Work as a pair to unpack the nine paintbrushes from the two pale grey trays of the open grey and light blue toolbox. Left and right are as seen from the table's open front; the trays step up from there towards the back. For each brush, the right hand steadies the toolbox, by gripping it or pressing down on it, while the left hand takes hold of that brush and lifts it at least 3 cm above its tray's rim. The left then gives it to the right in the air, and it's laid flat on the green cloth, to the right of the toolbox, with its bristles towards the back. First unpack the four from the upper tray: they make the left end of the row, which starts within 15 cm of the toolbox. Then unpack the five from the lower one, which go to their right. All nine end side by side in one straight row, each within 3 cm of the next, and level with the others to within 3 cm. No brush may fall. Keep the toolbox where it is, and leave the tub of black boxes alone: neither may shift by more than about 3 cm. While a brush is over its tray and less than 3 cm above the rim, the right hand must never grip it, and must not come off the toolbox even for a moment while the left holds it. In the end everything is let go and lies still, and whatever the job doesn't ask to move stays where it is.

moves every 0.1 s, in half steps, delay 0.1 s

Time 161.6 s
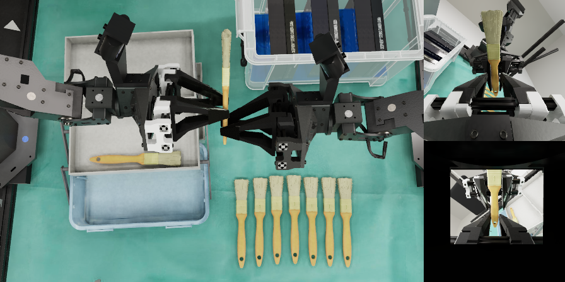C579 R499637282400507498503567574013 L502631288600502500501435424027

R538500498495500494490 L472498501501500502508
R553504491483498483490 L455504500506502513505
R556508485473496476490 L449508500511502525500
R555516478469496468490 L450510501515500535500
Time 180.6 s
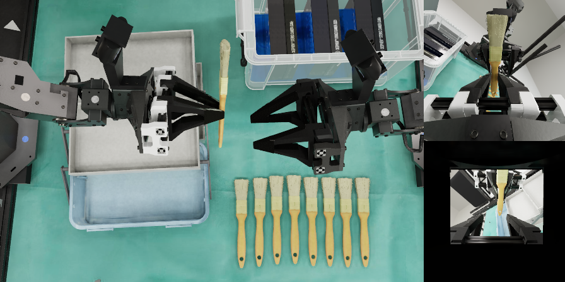C579 R510635280401509491499561579047 L501632287600504499502435424012

R478522511495504507500 L508488506
R478522509495504507500 L508488506
R477520510495504507500 L507488508
R480520510497502505500 L507488508
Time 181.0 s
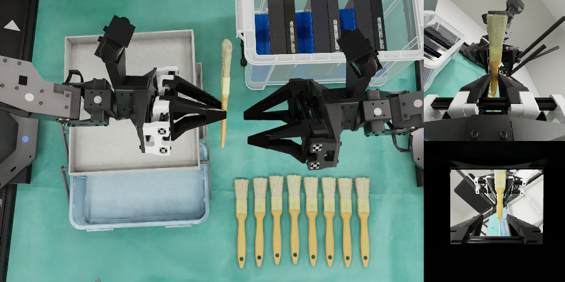C579 R508635282400501493495564577047 L502632287600503499501435424012

R484522509 L505490506
R488522505 L504496502
R489520502
R489520502
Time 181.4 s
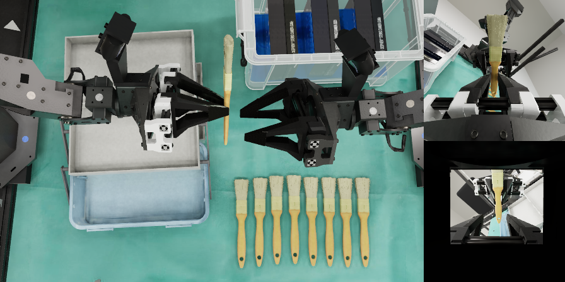C579 R507635282400497493493565576047 L502631288600502499501435424012

R489522502
R491514502
R494508500
R496502501
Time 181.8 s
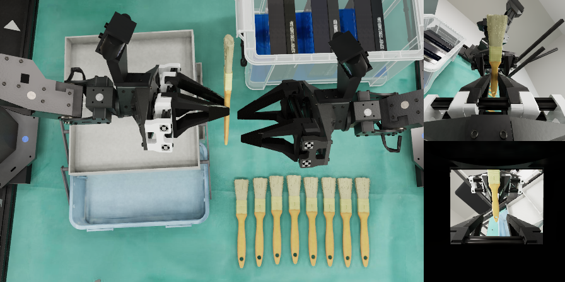C579 R506637282400500493495565576047 L502631288600502499501435424012

hold
hold
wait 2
R484502500504500502500
R467502499507498502500
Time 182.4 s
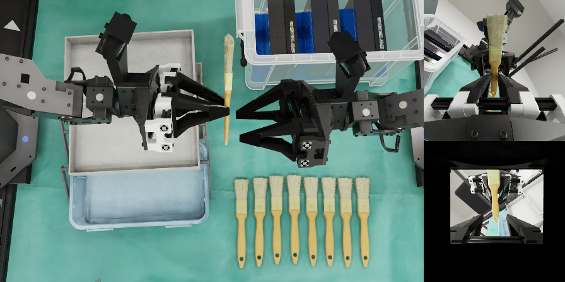C579 R505637283400499493495564577047 L502631288600502499501435424012

R465500499507498502500
R469496498
R483498499501498502460
R493498498501500502460
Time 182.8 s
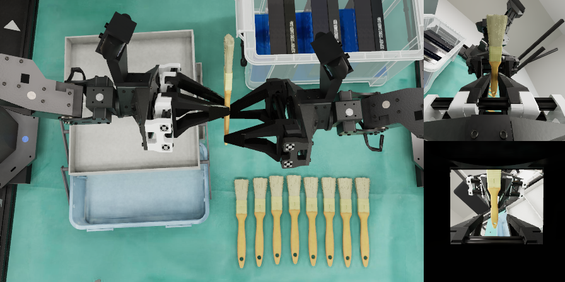C579 R499638282400499492493561579035 L503631288600502499501435424012

R497496500500500500472
R499498498500500500491
R500498500500500500494
R500498500500500500494
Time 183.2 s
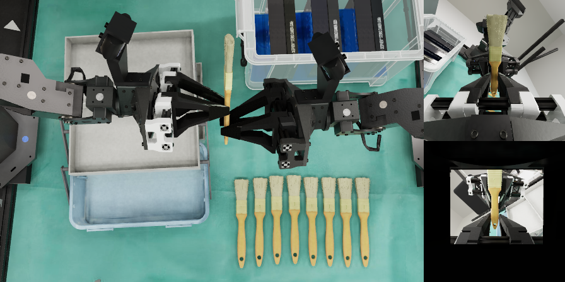C579 R499638282400499492493561579013 L503631288600502499501435424012

R500498500500500500494
L498498501500498500516
L499498498500500500516
L500500500500500500513
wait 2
